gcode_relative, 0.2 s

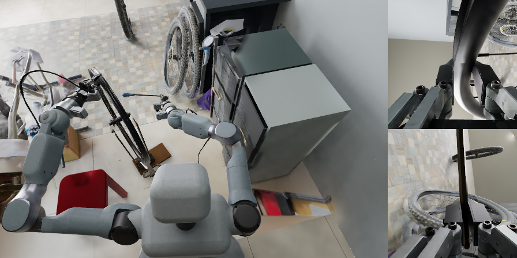R 811 162 498, 88 36 -29, 33 -4 94, 8. L 640 390 840, 91 -41 -7, -10 -5 -99, 19. Camera -145 -39 1574, 54 0 -84, -3 -100 -2

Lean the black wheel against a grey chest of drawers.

T1 G91 G1 X0.0 Y0.0 Z0.0 A0.0 B0.0 C0.0 S0.0
T2 G91 G1 X-6.0 Y-3.9 Z31.8 A0.6 B0.6 C0.0 S0.0
